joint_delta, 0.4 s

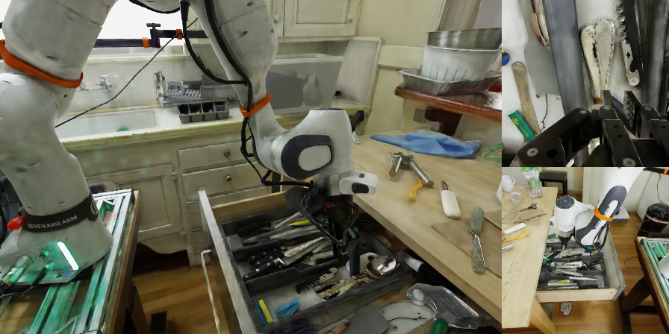R joints 1 37 -13 -119 -18 163 7, 592 -152 -101, 10 -24 -97, 2 97 -24, 19. Camera 269 -535 371, 23 86 -46, 97 -26 -1

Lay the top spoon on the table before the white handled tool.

R476498509491497516474501
